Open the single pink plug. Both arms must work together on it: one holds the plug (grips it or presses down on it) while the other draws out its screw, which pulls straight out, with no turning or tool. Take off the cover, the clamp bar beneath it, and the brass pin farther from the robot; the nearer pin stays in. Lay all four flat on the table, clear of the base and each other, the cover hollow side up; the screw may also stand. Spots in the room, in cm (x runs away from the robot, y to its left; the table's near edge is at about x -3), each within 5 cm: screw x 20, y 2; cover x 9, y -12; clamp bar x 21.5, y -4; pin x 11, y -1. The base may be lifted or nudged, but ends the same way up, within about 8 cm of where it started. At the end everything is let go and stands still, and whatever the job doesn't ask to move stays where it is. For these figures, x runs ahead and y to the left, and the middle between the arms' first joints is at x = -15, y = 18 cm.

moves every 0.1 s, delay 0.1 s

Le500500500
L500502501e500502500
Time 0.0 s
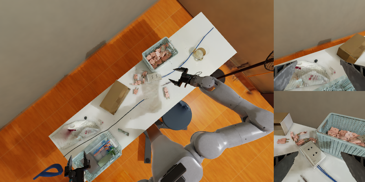C587 R566736294427558537546501589078e652656219 L412703164472558577595503533079e487679064

L499504502502499499500e500504501
L499507504503499498500e501506502
L499509505504499498500e501508502
L499511506504498498500e501510503
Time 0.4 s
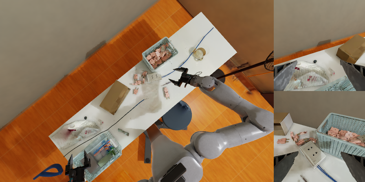C587 R566736294427558537546501589078e652656219 L412705165472556578594500533079e487680064

L499513508505498497500e501512504
L500514511506498496500e500514505
L500516513506498495500e499515506
L501518516507498495500e499517507
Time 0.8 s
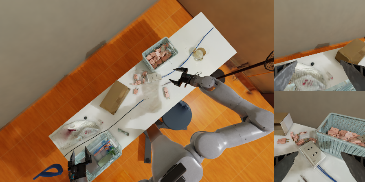C587 R566736294427558537546501589078e652656219 L412711169473552581593494535079e488685066

L503519519508498495500e499518508
L505521523508498494500e499519510
L507521526508499494500e498520512
L509521530508499494500e497521513
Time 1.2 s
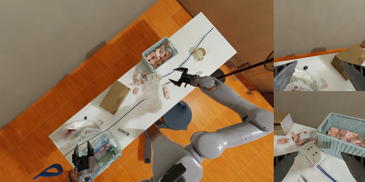C587 R566736294427558537546501589078e652656219 L414719177474545585591483537079e487692070

L512521534509499493500e497522515
L515521539509500493500e496522517
L518521542509501493500e495522519
L522519546508501492500e494522521
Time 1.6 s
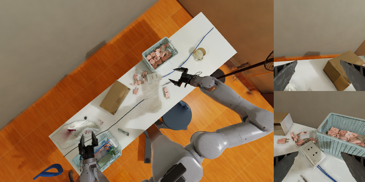C587 R566736294427558537546501589078e652656219 L419728191477537590589470535079e486701076

L526517549508501492500e493521523
L531514552508503493500e492520525
L535514554507504493500e491519527
L538511555507504493500e490518528
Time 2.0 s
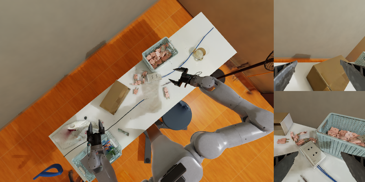C587 R566736294427558537546501589078e652656219 L430735211483529594586458529079e483709085

L543509556506505493500e489516530
L548507555505506494500e488514531
L551505554504506495500e487512532
L555505552503507495500e487509534
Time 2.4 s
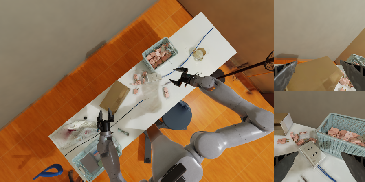C587 R566736294427558537546501589078e652656219 L447739233491523597583448520079e479715097

L558504548502508497500e486507535
L559504544501508498500e486505535
L560504539501509499500e486502535
L560505534500509500500e485500535
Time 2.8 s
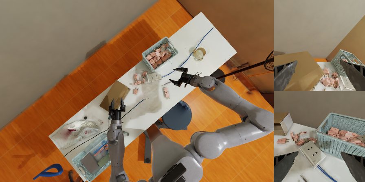C587 R566736294427558537546501589078e652656219 L471741251502521598582444510079e473717110

L558508528498509502500e485497535
L556510523498509504500e486495534
L552512518497508505500e486493533
L547516512497508506500e486490532
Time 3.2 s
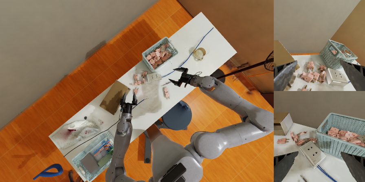C587 R566736294427558537546501589078e652656219 L493745261513524596585447502079e468716123

L542517507497508507500e487488531
L535521503496507508500e488487529
L529522500496507509500e488486528
L521524497496506511500e489484527
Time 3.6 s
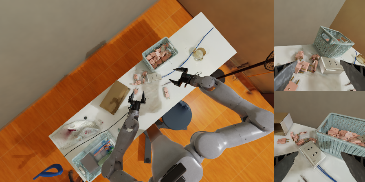C587 R566736294427558537546501589078e652656219 L509753263520530593589455496079e463712135

L513525495496505512500e489483525
L508524493496505511500e490483523
L501524492496504511500e491482521
L495523492497503512500e492482520
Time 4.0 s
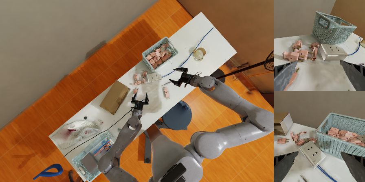C587 R566736294427558537546501589078e652656219 L514763261520539590595468492079e459705145

L490521492497503512500e493483518
L486519492497502512500e494483516
L483517493498501511500e495484514
L483515493498501510500e496486513
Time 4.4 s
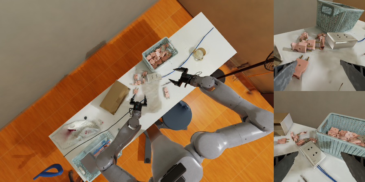C587 R566736294427558537546501589078e652656219 L510772257516546588598484491079e456698151

L482513494498501509500e496487511
L483509496499501508500e497488509
L484507497500501507500e498490508
L486506497500500506500e498492506
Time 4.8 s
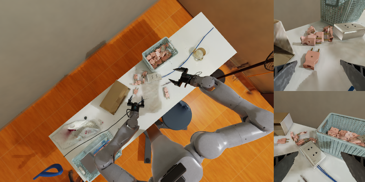C587 R566736294427558537546501589078e652656219 L504777255512549586599495489079e455694155

L489504498499500504500e499494504
L494502499e499496502
L497500501e500498501
hold
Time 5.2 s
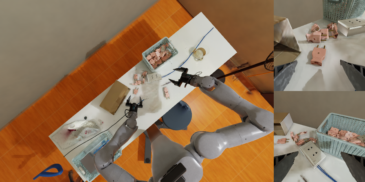C587 R566736294427558537546501589078e652656219 L500778254510550586599499489079e454691157

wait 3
L499502502500500501494
L499504504500501501494
L500506506500501500488
L500507506500501500488
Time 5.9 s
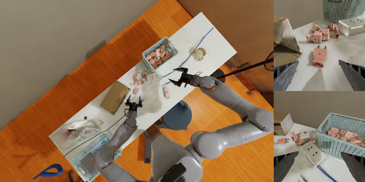C587 R566736294427558537546501589078e652656219 L499779255510550586599500489072e455692158

L500507505500501500488
L500505504500500500488
L501504504500500500488
L502504504500500499488
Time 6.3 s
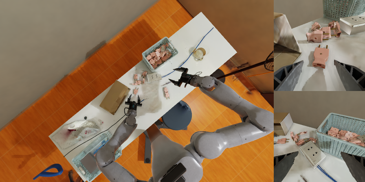C587 R566736294427558537546501589078e652656219 L499781257510550586599501488054e456693159

L501504504500500499488
L501504503500501500492
L501502502
L501502501
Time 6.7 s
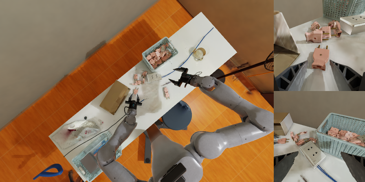C587 R566736294427558537546501589078e652656219 L499782259511550586599500487040e457694160

L501501500500500500494
L501501500500500500494
L501501499500500500488
L501501499500500499488
